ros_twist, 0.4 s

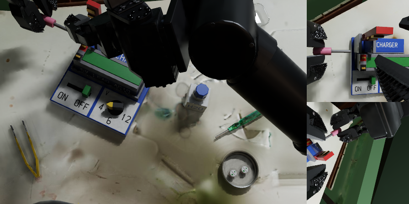R 522 49 184, 62 35 -71, 49 -87 0, 48. L 556 150 95, -12 -25 -96, -91 42 0, 15. Camera 139 7 857, 31 -8 -95, -2 -100 8

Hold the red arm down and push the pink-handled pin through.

right_twist: {linear: {x: -0.001, y: 0.001, z: 0.000}, angular: {x: 0.00, y: 0.00, z: 0.00}}
right_gripper: {position: 0.048}
left_twist: {linear: {x: -0.001, y: 0.000, z: -0.001}, angular: {x: 0.00, y: 0.00, z: 0.00}}
left_gripper: {position: 0.000}
